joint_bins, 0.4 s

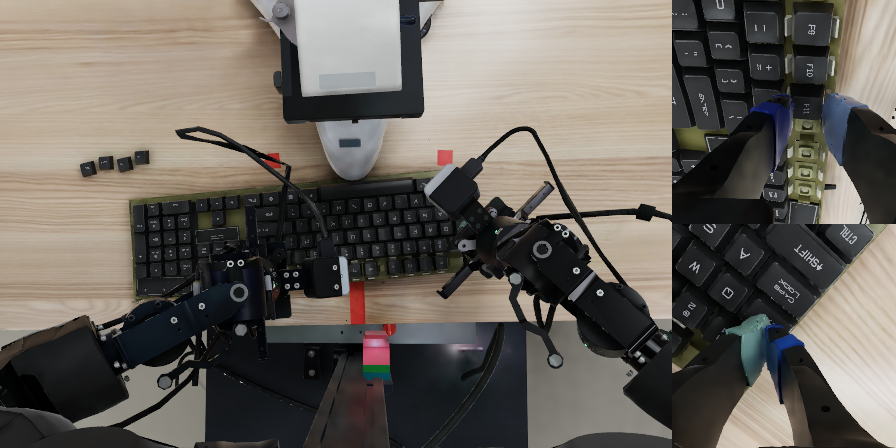R joints 5 46 -48 99 33 0 -44, 197 -134 39, 21 18 -96, 70 -71 2, 0. L joints -18 -41 67 107 -18 -19 69, 141 103 43, 5 -4 -100, -100 -6 -4, 16. Camera 147 -7 853, 7 4 -100, -1 -100 -4

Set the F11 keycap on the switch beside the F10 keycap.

128 128 128 128 128 128 128 0 128 130 128 127 127 127 130 78
